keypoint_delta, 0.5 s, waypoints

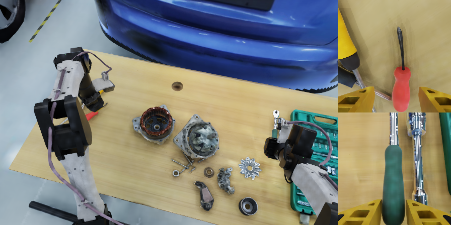R 379 764 282, 16 81 56, 96 0 -27, 22. L -301 764 455, -5 100 -1, 66 3 -75, 44. Camera 824, 0 88 48, 100 0 0

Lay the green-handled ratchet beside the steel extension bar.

R493533499521496498478496511 L489540490514497502521504496
